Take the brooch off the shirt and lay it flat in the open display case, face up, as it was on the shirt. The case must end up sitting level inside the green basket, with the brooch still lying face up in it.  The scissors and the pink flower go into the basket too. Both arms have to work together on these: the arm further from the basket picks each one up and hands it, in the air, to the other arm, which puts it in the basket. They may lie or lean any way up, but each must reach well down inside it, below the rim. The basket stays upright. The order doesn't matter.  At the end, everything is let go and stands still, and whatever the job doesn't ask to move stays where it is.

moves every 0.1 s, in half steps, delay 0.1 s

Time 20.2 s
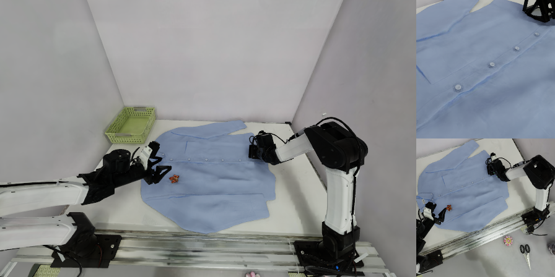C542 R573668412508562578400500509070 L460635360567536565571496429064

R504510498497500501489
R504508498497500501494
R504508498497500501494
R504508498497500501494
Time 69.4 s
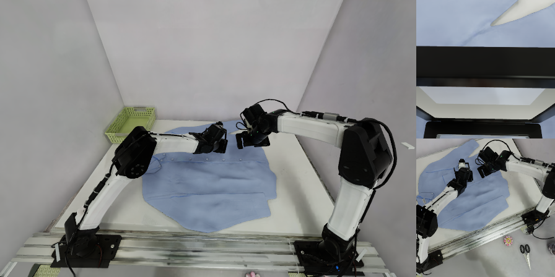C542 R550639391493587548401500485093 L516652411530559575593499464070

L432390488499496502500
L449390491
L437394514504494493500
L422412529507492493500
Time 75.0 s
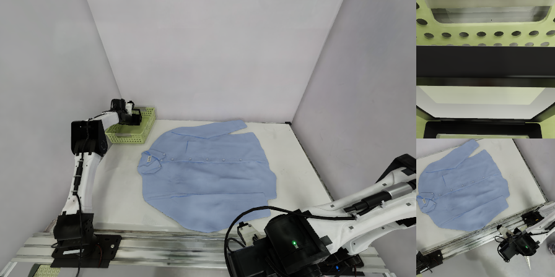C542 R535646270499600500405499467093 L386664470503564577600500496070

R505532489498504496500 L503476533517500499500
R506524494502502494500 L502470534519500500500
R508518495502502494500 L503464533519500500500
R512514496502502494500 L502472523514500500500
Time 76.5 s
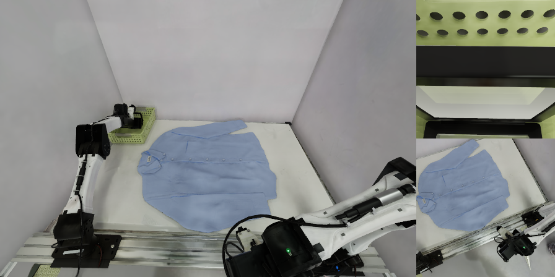C542 R534650270498600499405498469093 L386668472503563578600500496070

R515506498502500494500 L503494502
R513504501 L503494502
R511502502 L503494502
R511502502 L502494501
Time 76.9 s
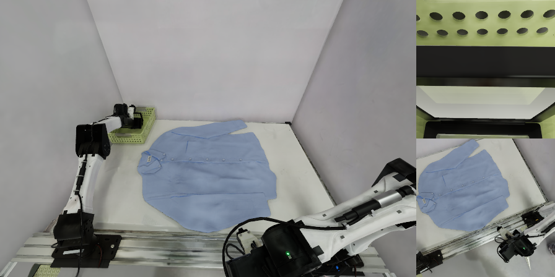C542 R535650269499600500405499469093 L386668472503562578600500496070

R511502502 L502494501
R511502502 L502494501
R509502501 L502494501
R507500500 L500494500
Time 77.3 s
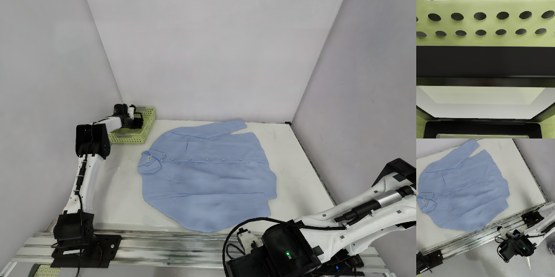C542 R535651269500600500405500469093 L386668472504562578600500495070

R504500500 L500494500
L500494500
L503494499
L503494499
L502494501501500498514
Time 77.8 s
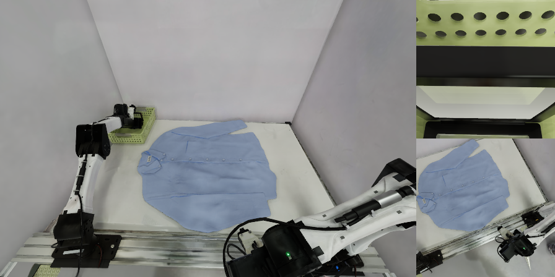C542 R536651269501600500405501469093 L386668472504562579600500495070

L500494500501500498514
L498494499501500498511
L501494498
L501494498
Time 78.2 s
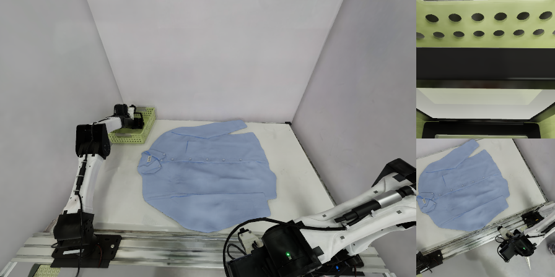C542 R536651270501600500405501469093 L387668472504561579600500495083

L499494497
R500508500 L500464493500498500500
R500518500 L499434490504498500500
R498526499 L499406487507498500500
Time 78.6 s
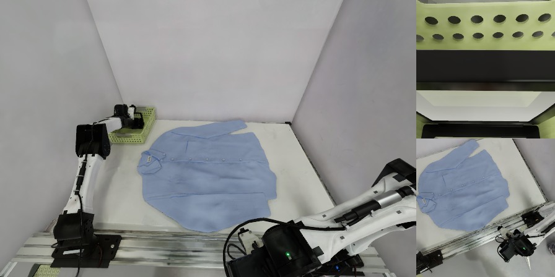C542 R537651270502600501405502469093 L387668472504561579600500495083

R492524497 L495398490509498501500
R484528495 L496374483511498502500
R483534494498500506500 L496360473509498501500
R483542494498500506500 L497354460507498500500
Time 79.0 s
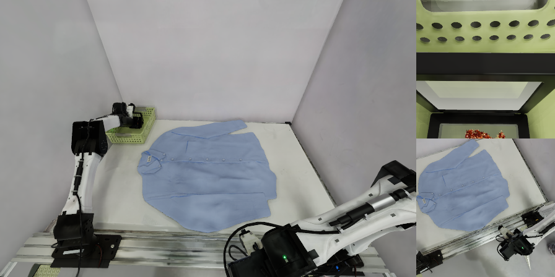C542 R538656270504600501405504469093 L387660468505562579600499495083

R484536495498500506500 L494364468509498501500
R481530493497500508500 L499376457503498502500
R478524493498500511500 L503396443497498501500
R480526494498500511500 L508410424489498502500
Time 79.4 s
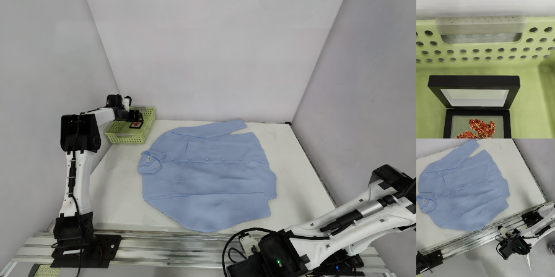C542 R538661270504600501405504469093 L388648463505561579600499495083

R483520494497500508500 L505422439492498502500
R483520494498500506500 L512416439491498504500
R481520493498500506500 L517420432490498505500
R483526494498500506500 L521430414482498505500
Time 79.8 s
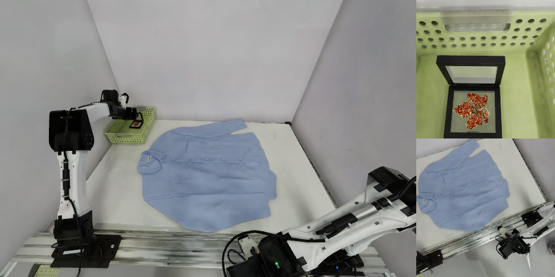C542 R538664270503600501405503469093 L390641453505566575600498495083

R486522496498500506500 L520436427485498505500
R484518495498500506500 L520426427488498504500
R483514494497500508500 L515430424485496505500
R483514494498500506500 L514442414482496505500
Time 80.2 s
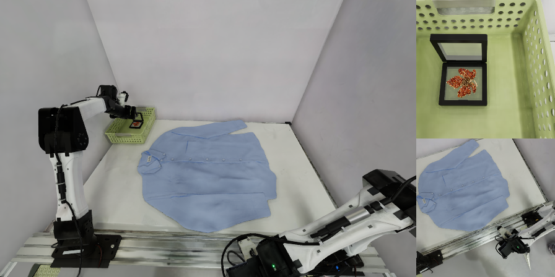C542 R538667270503600501405503469093 L393634444505572570600499494083

R486512496498500506500 L510448433487496506500
R486508496 L508450439488496504500
R486508496 L505456447489496502500
R489508495 L503464450489496502500
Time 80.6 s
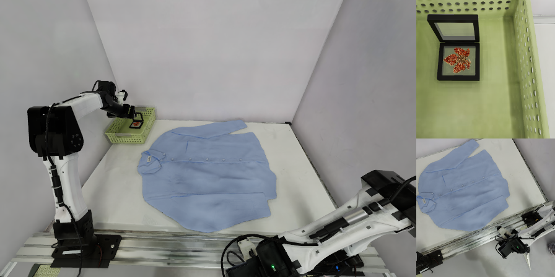C542 R538667270503600501405503469093 L395630437505575566600499494083

R489508495 L499472464493496503500
R489508495 L497480479
R489508495 L493488489
R489508495 L493494493499496502500
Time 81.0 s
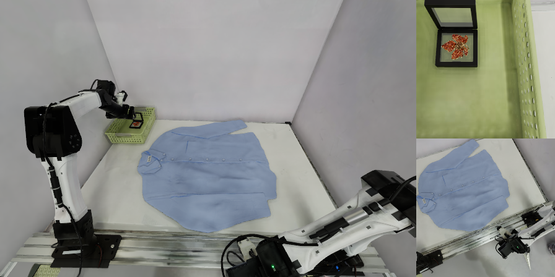C542 R538667270503600501405503469093 L395630434505577563600499494083

R490508496 L490494496
R490506496 L490496501
R490506496 L489502502499496502500
R490506496 L491504504
R490506496500500504495 L491502504
R490506496500500504495 L493502503
R492506497501500503491 L493500503
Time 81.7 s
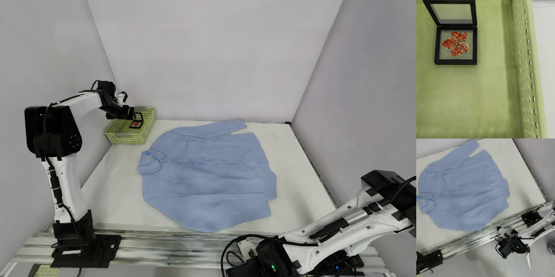C542 R537667270501600500405501469088 L395631434505578563600499494083

R496506500500500500491 L493500503
R497504501500500500491 L493500503
R502504501501500498491 L493500503
R503504502501500498491 L493500503
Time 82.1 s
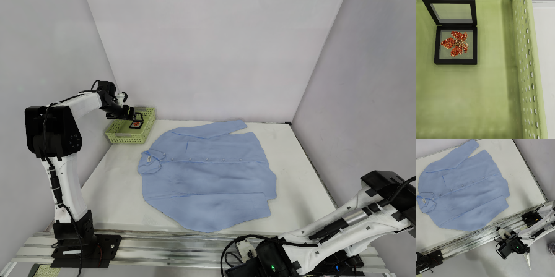C542 R536668269499600500405499469077 L395631434505578563600499494083

R503504502501500498491 L493500503
R505504503502500497491 L493498503
R506504502502500497491 L495498504
R506504502502500497491 L496494502
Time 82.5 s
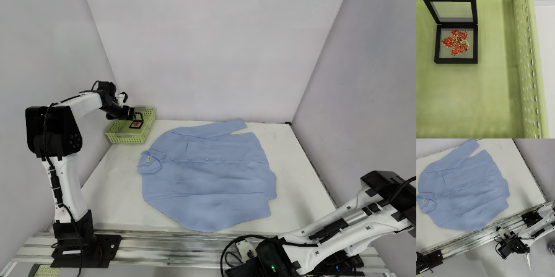C542 R535668269499600500405499469064 L395632434504578562600499494083

R505504503502500497491 L496492502
R505504503502500497491 L498490503
R505504503500500496491 L498490503
R505504503502500497491 L498490503
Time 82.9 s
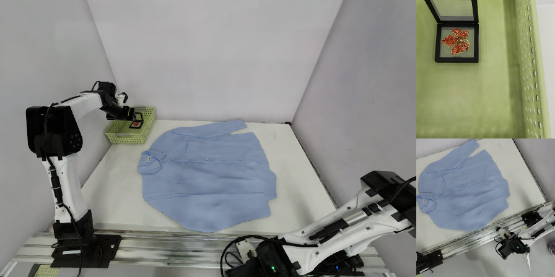C542 R535668269499600500405499469055 L395632434504578562600499494083

R505504503501500498495 L498490503
R505504503501500498495 L498490503
R505504503502500497495 L499490502
R507504504500500496506 L499492502
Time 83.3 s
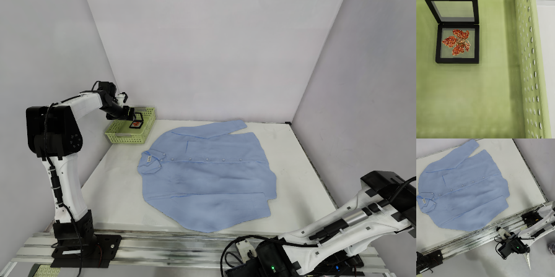C542 R535668269499600500405499469055 L395631435504578563600499495083

R507504504 L498496499
R505504503
R505504503
R505504503
R505504503
R505504503
R505504503
R503504502
R503504502
R503504502
R503504502
R499474502500500500500 L518482483497502493500
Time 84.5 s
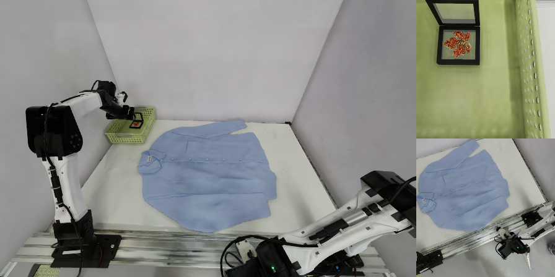C542 R535668269499600500405499469055 L395631435504578563600499495083

R494442498498500503500 L536466466496504488500
R493414500 L550458451493504481500
R490386501497500508500 L558446442493506477500
R490370501498500511500 L568436437494508472500
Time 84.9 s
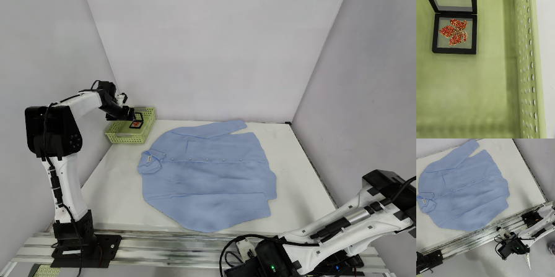C542 R534660269499600500405499469055 L398629430508581559600493496083

R501390503499500509500 L560448446495508478500
R503396514503500507500 L562466443490508475500
R504398524506500506500 L565480439485508471500
R499386532509500508500 L572482432481508467500
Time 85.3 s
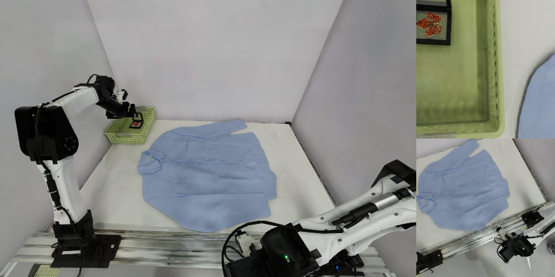C542 R533650269497600500405497469055 L404624425516581556599485495083

R497400531509500513500 L559484440487506473500
R491404544515498517500 L563480438485508471500
R486410555520496520500 L566480433484508469500
R473402566526494526500 L572482427482508465500
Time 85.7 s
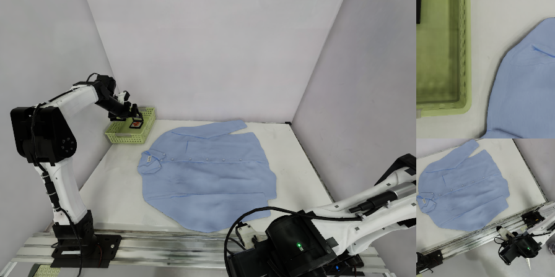C542 R531640271493600504405494469055 L411622419526582551596473495083

R458396573529494533500 L582480419480510461500
R455394578531492536500 L585478414478510460500
R459404576530494535500 L581476421480510461500
R457420579533492538500 L583478418478510460505
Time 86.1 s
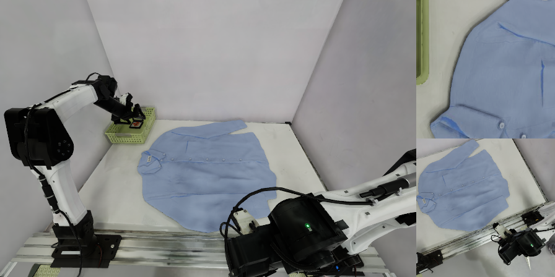C542 R524630281480597516407486465055 L422620410541581542590456496084

R452432583534492540500 L584480416475508458500
R452440576531492541500 L576482421477508462500
R451452585534492540500 L583476422479510458500
R450458589537492542500 L585472421480510457500
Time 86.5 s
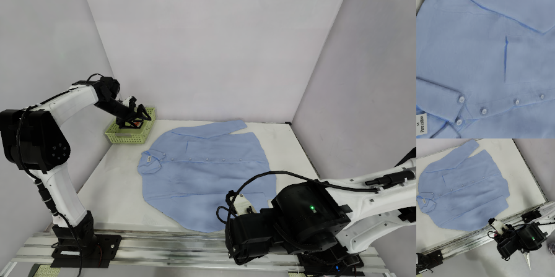C542 R520627289469592525410480461055 L430618402553578535583444499087

R453458582534492540500 L576474432484510462500
R452448588534492543500 L580470430484510459500
R448436590536492549500 L581466433486510455500
R452434583533494545500 L573470437488508459500
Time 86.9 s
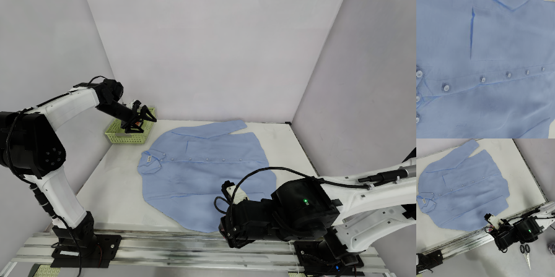C542 R515629300458584534414476455055 L440616394565571527573432503087

R455428590537494547500 L577466435486510458500
R452420590537492550500 L580464434486510455500
R458424585535492546500 L573468437486510458500
R461412591536492549500 L576470432485510457500
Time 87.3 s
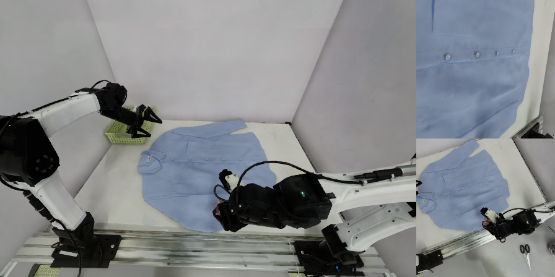C542 R512628313445572543420470449055 L451614384577561519560421508087

R461402591537490550500 L576464432485510457500
R465402585536490549500 L571466436485510460500
R470402573533488545500 L573462433485510457500
R472400558530488543500 L573462433484510454500
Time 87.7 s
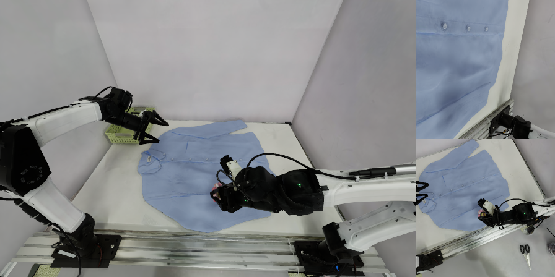C542 R510624325438560550424467444055 L460611377585551514549414514087

R478406543526488538500 L566466437485510457500
R482406543526488538500 L571462436485512457505
R486408545527490536500 L573456437484512454505
R488412542524492534500 L565462439486510458500
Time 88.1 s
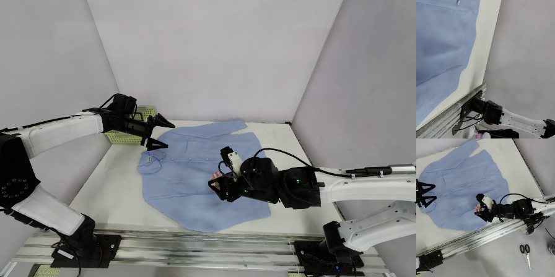C542 R508621331431550552429465439055 L470610368593537508535409522092

R490408557529490537500 L560462443487510461500
R493404571534488540500 L553456451490508463500
R495406582536488540500 L551458454492506464500
R496402585540488542500 L543464454494506468500
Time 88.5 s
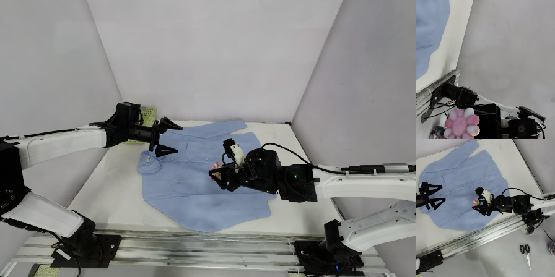C542 R509618342427540555432464436055 L479607361597523504521407530092

R490398579541484543500 L535466460497506472500
R492404576543484541500 L526468469499502476500
R480400573541484540500 L515482484499502483500
R465392570542484538500 L504498493499500490500
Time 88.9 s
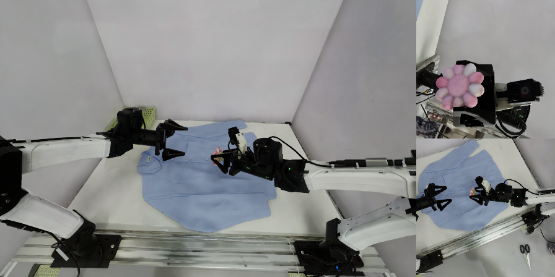C542 R510614356422525558437464431055 L484604357599513501512407534092

R461392554539486536500 L498508499499500494500
R454384542535488534500 L497514498
R453376534533490533500 L499518494
R464396522527492524500 L500520493
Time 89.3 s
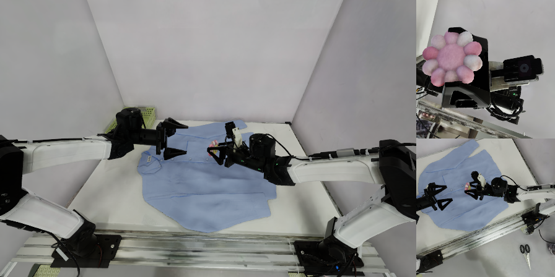C542 R503612364418515555443465426055 L484603358599511501510407535092

R481424512520496517500 L500520493
R496448502515496510500 L500520493
R500448500514498511500 L500520493
R500456500514498509500 L498520492
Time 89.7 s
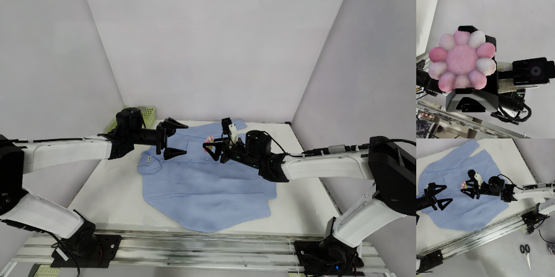C542 R502612365418513555444465425055 L484603358599511501509407535092

R501462498512498507500 L499518494
R501468498510498506500 L499510494
R502472497510498504500 L500502496
R500476496508498503500 L500502496
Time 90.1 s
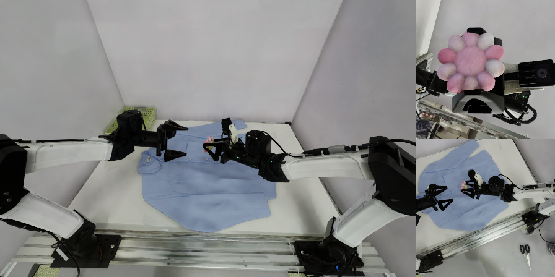C542 R502612364418514555444465425055 L484605357599511501510407536092

R500480496506498502500 L499502494
R500478496508498503500 L499502494
R500474496507498504500 L499504494
R499470494508496505500 L499504494
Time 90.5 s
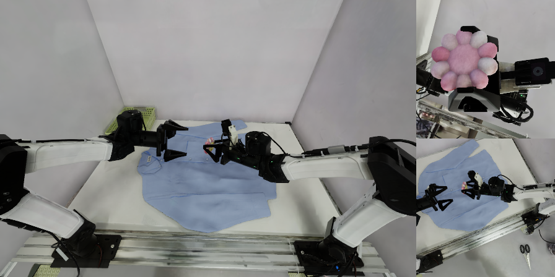C542 R503614364418516555443465425055 L484605357599511501510407536092

R498466496510496506500 L499502494
R498466496510498506500 L499504494
R498464496510498506500 L500504496
R499464497510498506500 L499502494
R498464496510496506500 L499504494
R498464496510496506500 L499504494
R498464496510498506500 L499504494
R497464498510498506500 L499504494
R497464498510498506500 L499504494
R498464496510496506500 L500502496
R498464496510496506500 L500500496
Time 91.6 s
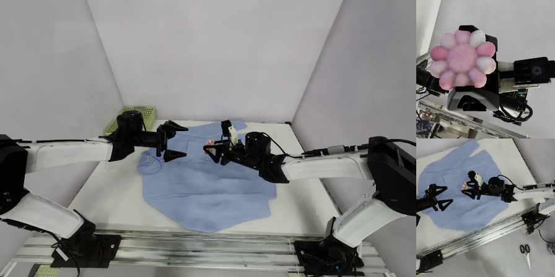C542 R503614364418516555443465425055 L484605357599511501510407536092

R498462496510496506500
R498462496510498506500
R501474498507500504500 L518500505504502498500
R503486499503500502500 L536498514507502497500
R501484498 L560510524508502495500
R500480500 L576510534510500495500
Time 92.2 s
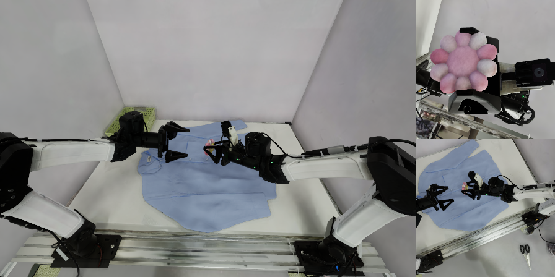C542 R503616364418518555443465426055 L487609358599512499511407536092

R500472500506500506500 L572498536511496493500
R498468499507500507500 L575490535513494491500
R500466500507500507500 L573484530513492491500
R499466502507500507500 L560478524510492492500
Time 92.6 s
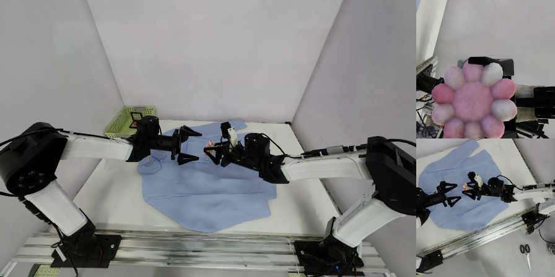C542 R503617364418519554442465426055 L498613361599511498511407534092

R497466501507500507500 L555480521507492493500
R497466501507500507500 L548476518507492493500
R497464501507500507500 L543472518507494493500
R497464501509500508500 L538474515506494494500
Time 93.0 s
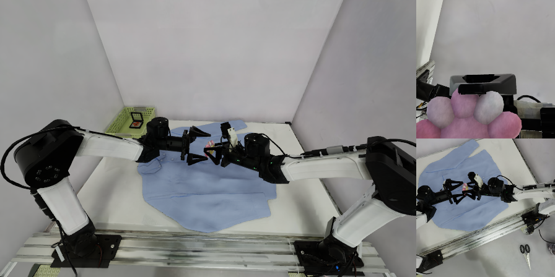C542 R503617364418520554442465426055 L506615361599510498510406533092

R497462501509500508500 L529474514505494496500
R499462502509500508500 L516480515504494498500
R499462502509500508500 L509488513
R497462501509500508500 L502498511500496500500
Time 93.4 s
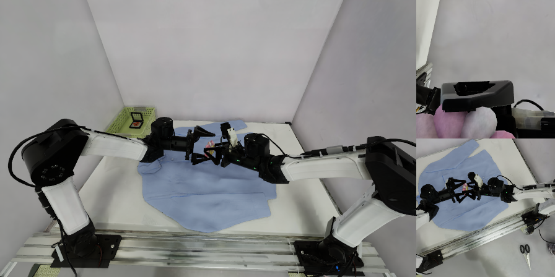C542 R503617364418520554442465426055 L508614361599510499510406533092

R497462501508500510500 L501504510
R499462502508500510500 L497508508497496501500
R497462501509500508500 L496512507496496502500
R498460499509500508500 L495512504
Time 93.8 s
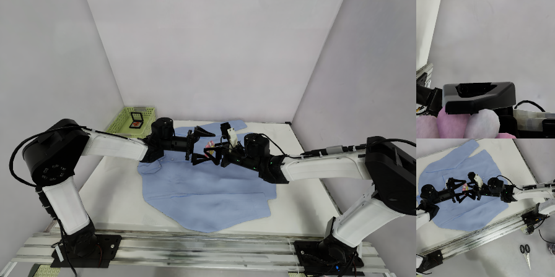C542 R503618364418520554442465426055 L508615361599510499510406533092

R500460500509500508500 L497508505496496502495
R499460502509500508500 L498504506497496501495
R499460502509500508500 L500502507497496501491
R497460501508500510500 L500500507499496502491
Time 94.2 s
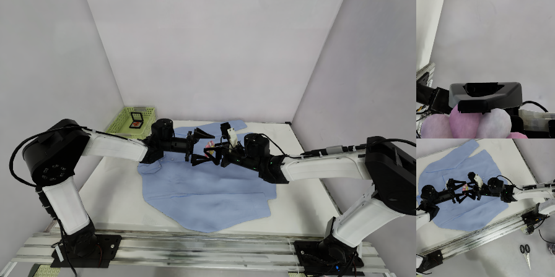C542 R503618364418520554442465426055 L508616361599511499511407534086

R498460499508500510500 L500500507500496500491
R498460499508500510500 L500500507500496500491
R498460499509500508500 L500502507499496502491
R499460502509500508500 L500500507499496502491
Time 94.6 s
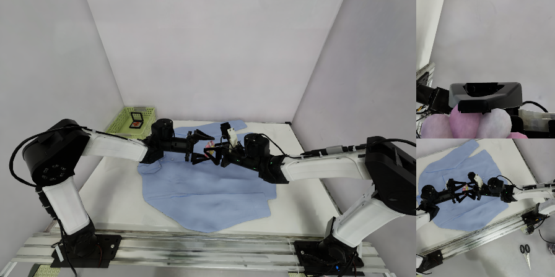C542 R503618364418520554442465426055 L508616361599511499511407534071

R499460502509500508500 L500500507500496500491
R498460499509500508500 L500500507500496500491
R498460499509500508500 L500498507500496500491
R498462499509500508500 L500496507500496500491
